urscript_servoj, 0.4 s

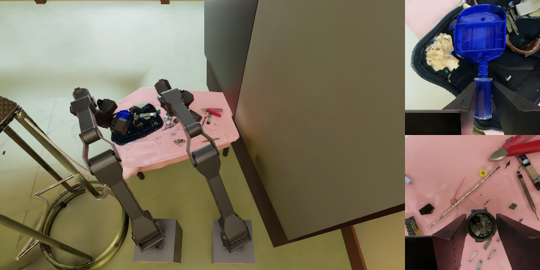R joints 28 141 128 -60 23 61, 510 53 52, 41 -22 -88, -59 -81 -7, 29. L joints 32 129 110 -57 17 50, 447 357 58, 35 -13 -93, -34 -94 0, 14. Camera -84 -38 873, 51 1 -86, 1 -100 -1
servoj([0.4863, 2.4694, 2.2332, -1.0543, 0.3973, 1.0709]) # right
rq_move(170) # right
servoj([0.5521, 2.2601, 1.9231, -0.9909, 0.3035, 0.8643]) # left
rq_move(213) # left

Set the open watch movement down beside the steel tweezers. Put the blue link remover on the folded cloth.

servoj([0.4900, 2.4528, 2.2274, -1.0628, 0.3972, 1.0791]) # right
rq_move(196) # right
servoj([0.5559, 2.2462, 1.9242, -1.0053, 0.3051, 0.8695]) # left
rq_move(236) # left
